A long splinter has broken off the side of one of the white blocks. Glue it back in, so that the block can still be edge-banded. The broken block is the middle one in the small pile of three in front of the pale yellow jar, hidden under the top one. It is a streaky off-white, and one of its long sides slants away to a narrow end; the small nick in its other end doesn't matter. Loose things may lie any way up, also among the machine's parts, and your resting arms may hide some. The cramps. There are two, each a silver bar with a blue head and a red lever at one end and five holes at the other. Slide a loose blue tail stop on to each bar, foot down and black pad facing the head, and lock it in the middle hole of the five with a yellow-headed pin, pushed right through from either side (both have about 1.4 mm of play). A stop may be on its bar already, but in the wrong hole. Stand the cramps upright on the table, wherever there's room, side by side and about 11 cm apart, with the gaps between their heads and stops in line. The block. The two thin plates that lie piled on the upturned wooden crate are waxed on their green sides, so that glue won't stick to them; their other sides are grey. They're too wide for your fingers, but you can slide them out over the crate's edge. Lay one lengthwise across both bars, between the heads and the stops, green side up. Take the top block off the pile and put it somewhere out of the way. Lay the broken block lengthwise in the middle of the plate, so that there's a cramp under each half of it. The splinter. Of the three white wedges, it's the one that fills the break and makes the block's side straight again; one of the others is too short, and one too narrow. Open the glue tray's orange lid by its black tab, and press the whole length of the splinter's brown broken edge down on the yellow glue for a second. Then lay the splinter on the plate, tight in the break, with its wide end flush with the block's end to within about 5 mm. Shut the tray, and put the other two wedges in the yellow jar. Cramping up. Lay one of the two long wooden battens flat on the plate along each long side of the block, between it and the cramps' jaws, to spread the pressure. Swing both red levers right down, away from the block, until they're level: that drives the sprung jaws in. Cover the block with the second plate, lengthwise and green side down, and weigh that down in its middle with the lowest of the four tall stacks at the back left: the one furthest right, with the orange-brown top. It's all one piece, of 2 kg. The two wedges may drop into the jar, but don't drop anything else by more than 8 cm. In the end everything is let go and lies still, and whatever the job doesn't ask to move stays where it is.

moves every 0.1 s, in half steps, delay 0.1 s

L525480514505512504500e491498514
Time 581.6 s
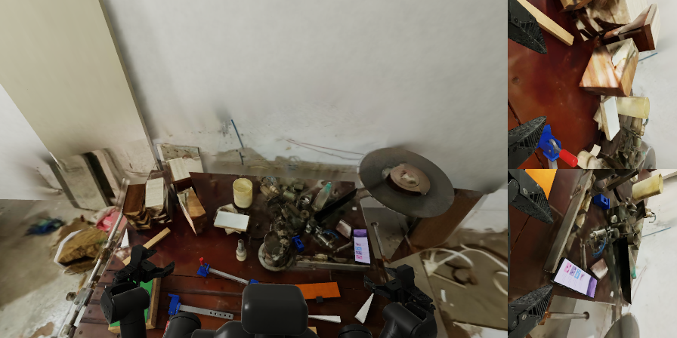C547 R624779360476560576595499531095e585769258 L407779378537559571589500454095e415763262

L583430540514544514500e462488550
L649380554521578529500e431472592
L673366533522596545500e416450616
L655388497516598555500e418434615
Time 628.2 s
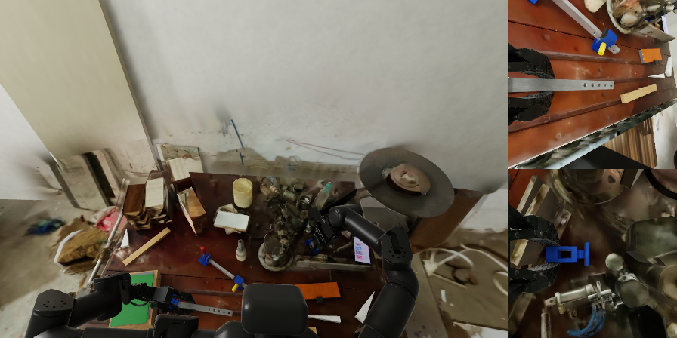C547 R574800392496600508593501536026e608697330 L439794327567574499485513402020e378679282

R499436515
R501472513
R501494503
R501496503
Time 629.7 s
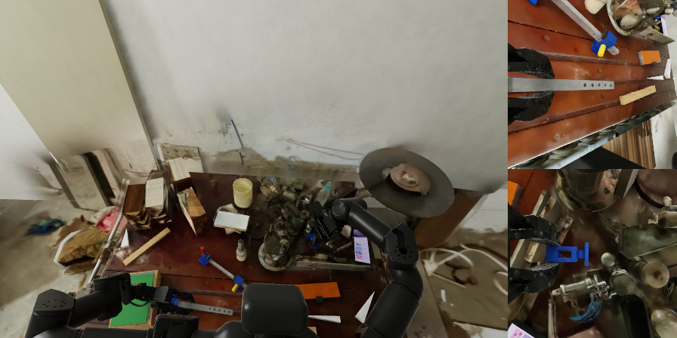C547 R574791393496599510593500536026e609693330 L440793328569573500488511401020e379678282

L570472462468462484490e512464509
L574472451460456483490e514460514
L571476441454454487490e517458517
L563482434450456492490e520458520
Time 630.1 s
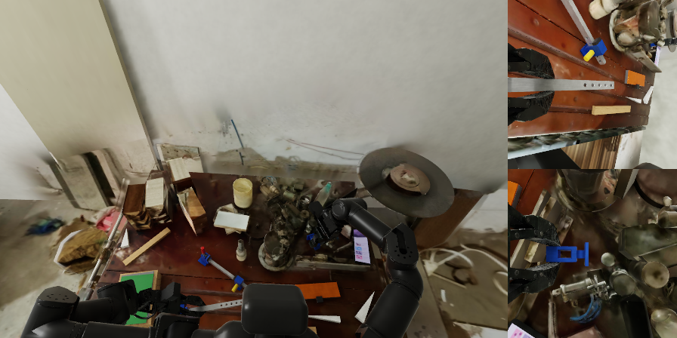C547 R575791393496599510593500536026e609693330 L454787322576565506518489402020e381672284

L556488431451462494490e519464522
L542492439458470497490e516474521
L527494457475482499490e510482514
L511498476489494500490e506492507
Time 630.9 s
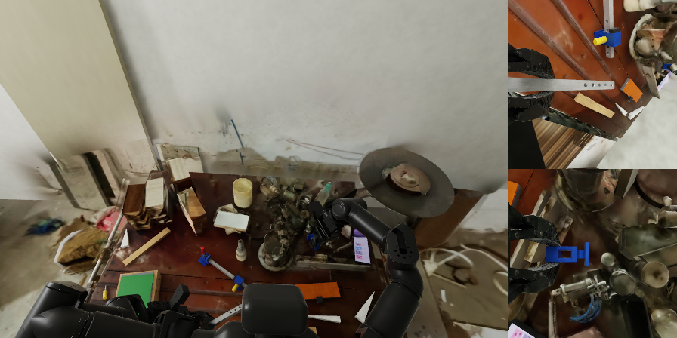C547 R575791393496599510593500536026e609692329 L464785310576565507542459420020e385665288

L501498496
hold
R486462492500500511490e513482488
R462386475499498532490e537452465
R459360472502496535490e542444456
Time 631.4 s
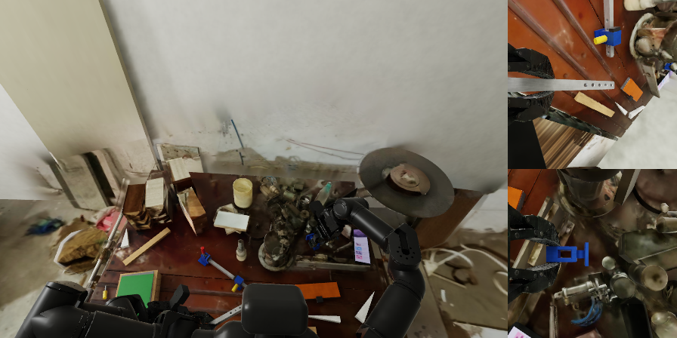C547 R572786391489599508593507536026e610691328 L464785310576565506542458420020e385664288

R483414494504498517490e523466472
R497478497
hold
hold
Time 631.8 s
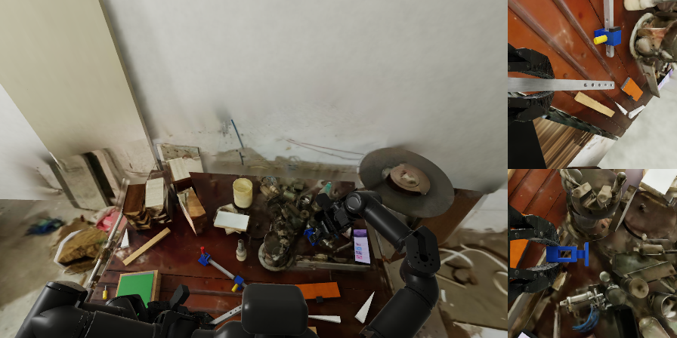C547 R568771389478597509591517537026e616685323 L464785310576565506542458420020e385664288

hold
R497504475496498505490e512506490
R491506417484498515490e536522467
R486502351470496527490e563536436
R490494323469494531490e572542416
R496484336474494529490e566538411
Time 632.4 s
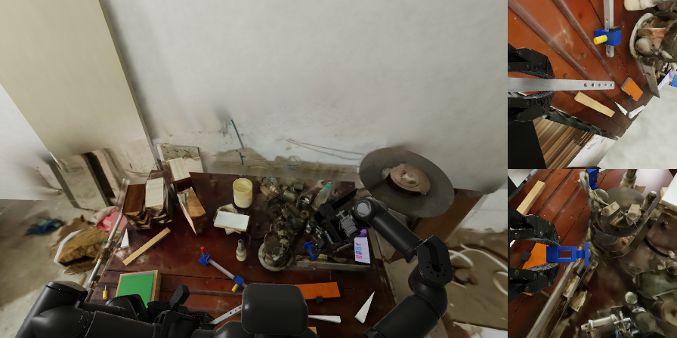C547 R565771368465594495587534536026e622689316 L464785310576565506542458420020e385664288

R500484387482496519490e542524435
R503494452493500508490e518510470
R502500490
hold
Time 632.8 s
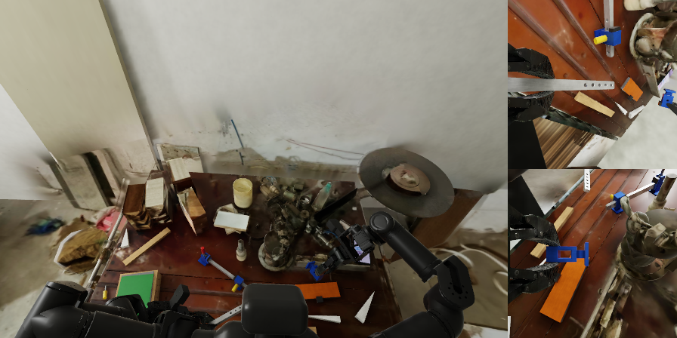C547 R565768350455588485581547534026e630693305 L464785310576565506542458420020e385664288

hold
hold
R487504495497500503490e499504504
R456516481486502514490e493514512
R415532464474506529490e488532521
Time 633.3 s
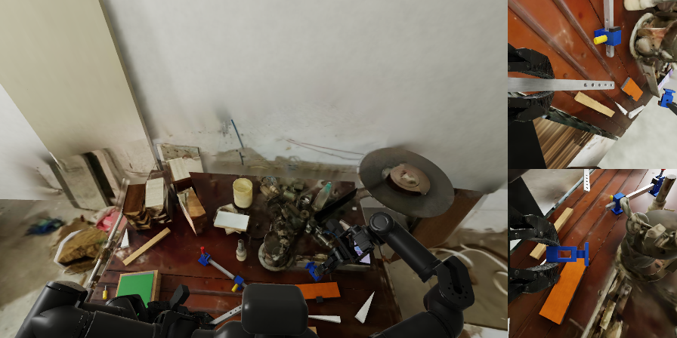C547 R563769349453587484580550533026e630694306 L464785310576565506542458420020e385664288

R384546450464510540490e483552528
R363550438454514547490e477568532
R355546432449516549490e472580530
R356542433447520550490e470590523
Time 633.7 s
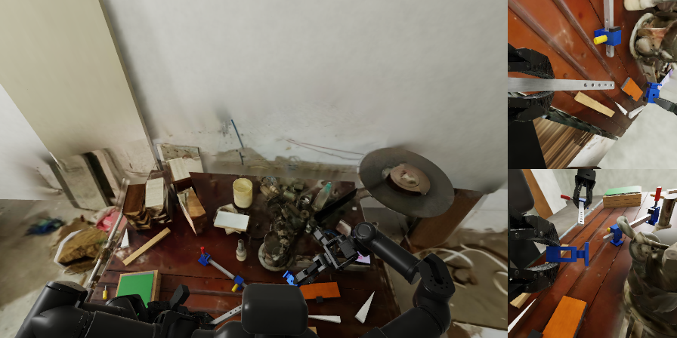C547 R538775341428562470562578510026e627704310 L464785310576565506542458420020e385664288

R366534441449524549490e467594513
R385530448453524546490e469590503
R407524456460522538490e471580498
R434522466469518527490e477562493
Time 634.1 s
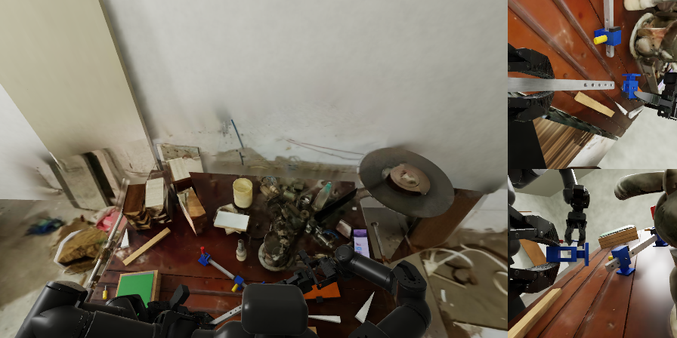C547 R512779332407523471530592475026e621720313 L464785310576565506542458420020e385664288

R462514477481510516490e485538494
R485508488492504505490e493518497
R497504497
hold
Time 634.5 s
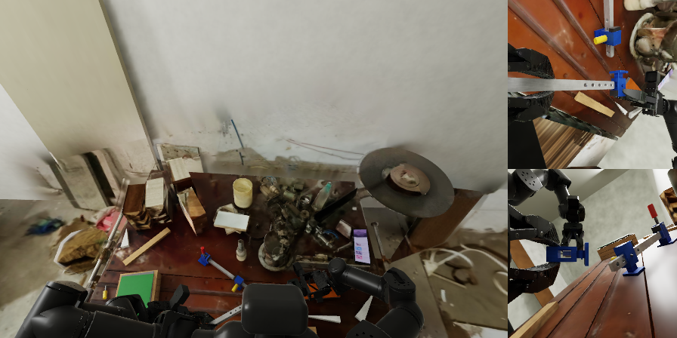C547 R505781328404510475519591462026e618727312 L464785310576565506542458420020e385664288

hold
hold
R496498499
R493498497
R491498496501500503490
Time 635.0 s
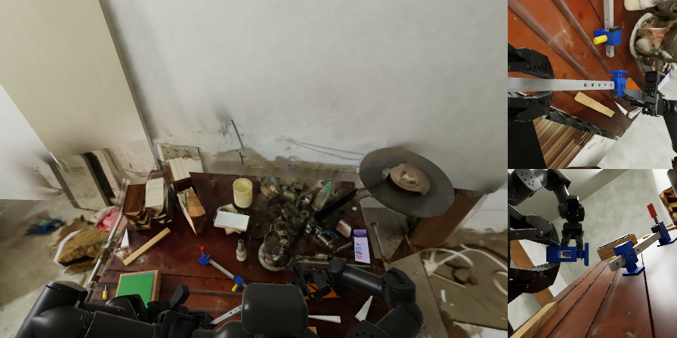C547 R505781328404510476519591462026e618727312 L464785310576565506542458420020e385664288

R489498494
R489498494
R489498494
R489500494
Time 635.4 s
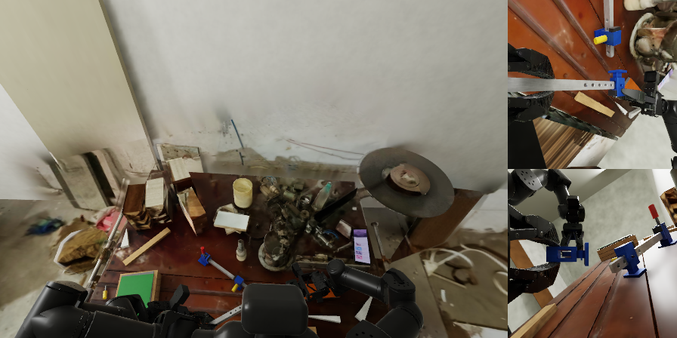C547 R503781328403510476518591463026e618728312 L464785310576565506542458420020e385664288

R489498494
R489498494
R489500494
R490500492
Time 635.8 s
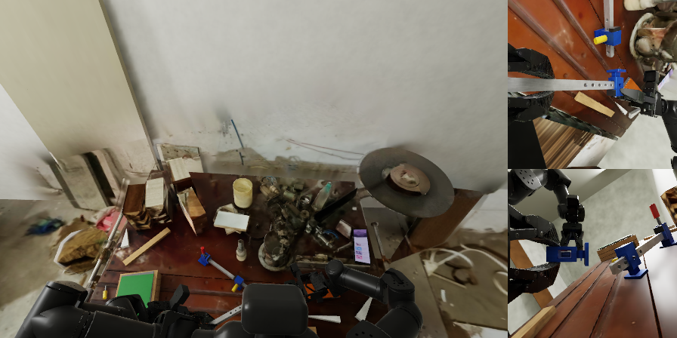C547 R501781327403510476518591463026e618728312 L464785310576565506542458420020e385664288

R492500493
R496500494
R497500497
hold
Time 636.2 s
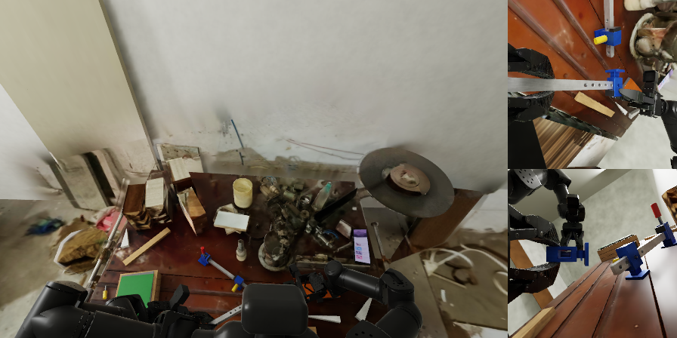C547 R500781327403510476518591463026e618729312 L464785310576565506542458420020e385664288

hold
R489500494
R481500488
R483500489
R485500490
R485500490
